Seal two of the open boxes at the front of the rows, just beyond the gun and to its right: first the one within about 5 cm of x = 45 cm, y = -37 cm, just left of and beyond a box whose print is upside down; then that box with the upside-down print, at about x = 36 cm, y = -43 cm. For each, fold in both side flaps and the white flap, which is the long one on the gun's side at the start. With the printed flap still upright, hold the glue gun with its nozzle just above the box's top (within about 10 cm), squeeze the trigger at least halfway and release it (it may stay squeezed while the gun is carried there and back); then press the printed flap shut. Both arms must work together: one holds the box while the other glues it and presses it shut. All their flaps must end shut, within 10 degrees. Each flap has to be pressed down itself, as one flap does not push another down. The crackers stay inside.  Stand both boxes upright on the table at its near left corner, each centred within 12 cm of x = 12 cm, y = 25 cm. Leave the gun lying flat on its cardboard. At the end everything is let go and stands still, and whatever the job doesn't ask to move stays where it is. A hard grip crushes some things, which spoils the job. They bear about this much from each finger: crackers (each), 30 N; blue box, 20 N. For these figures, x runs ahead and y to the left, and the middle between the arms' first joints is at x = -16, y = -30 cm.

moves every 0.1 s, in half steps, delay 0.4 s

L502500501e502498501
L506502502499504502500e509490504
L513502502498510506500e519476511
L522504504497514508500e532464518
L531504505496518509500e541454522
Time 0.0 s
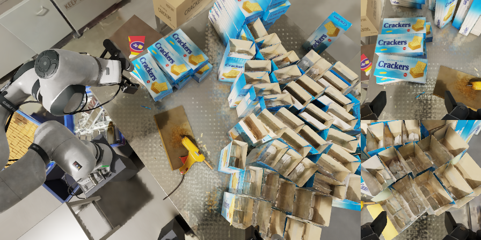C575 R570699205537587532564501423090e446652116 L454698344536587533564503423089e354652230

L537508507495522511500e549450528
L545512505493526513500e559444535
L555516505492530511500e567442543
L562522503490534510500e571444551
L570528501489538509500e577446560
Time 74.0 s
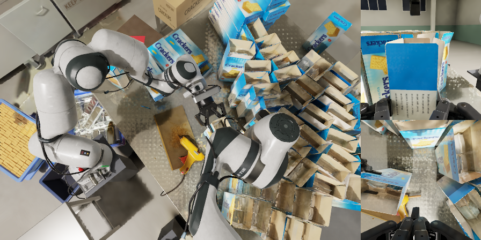C575 R556711279500600501564501423000e500625173 L543741302546517413412501453057e423654333

R500498497 L490496535501484498500
L490496527500486497500
L498496516500490500500
L497500510
L494502508
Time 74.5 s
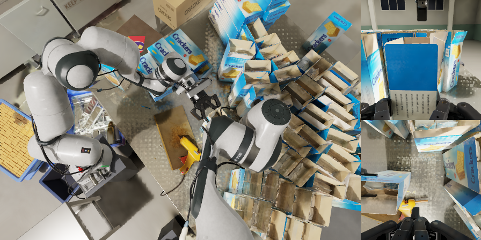C575 R555714287500600501564501423000e503627179 L540741312559517421420501440057e417650332

L492504511
L492506511
L493506510
L493506510
L495504506
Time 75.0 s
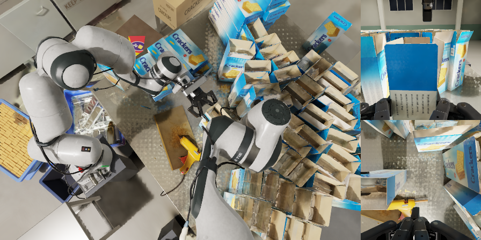C575 R555714287500600501564501423000e503627179 L538742315563517424423501436057e415648331

L499502504
hold
hold
R496514526
R494526553
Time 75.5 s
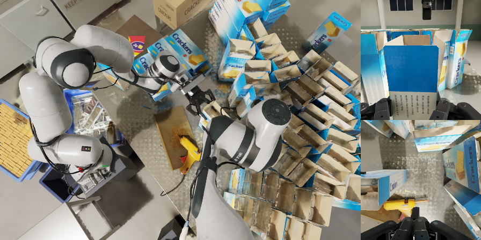C575 R555714287500600501564501423000e504627181 L537743317563517424423501436057e414649332

R492532563
R493540547
R490544535
R476540540
R466528544
R465518542
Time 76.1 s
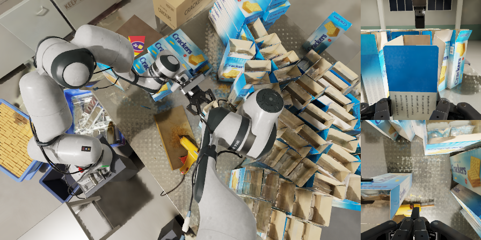C575 R553721298499600500564501423000e508630188 L537743317563517424423501436057e414649333

R470522538
R477530532
R479530529
R488528516
R497528508
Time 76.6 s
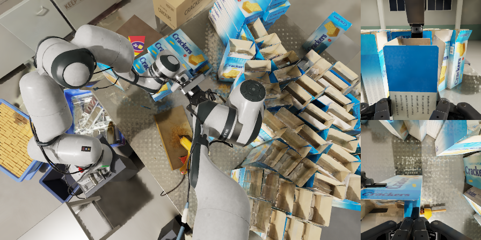C575 R546729308499600500564501423000e510634195 L537743317563517424423501436057e414649333

R502516501
R500504500
R493460507
R486416517
R472396529
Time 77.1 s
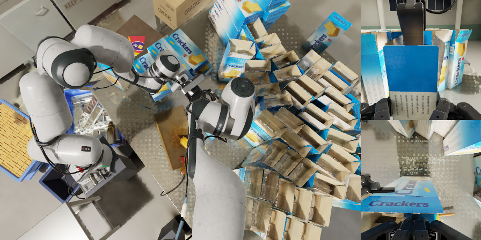C575 R543736312499600500564501423000e511637199 L537743317563517424423501436057e414649333

R465416534
R461470548
R460494555
R458502556
R462512549
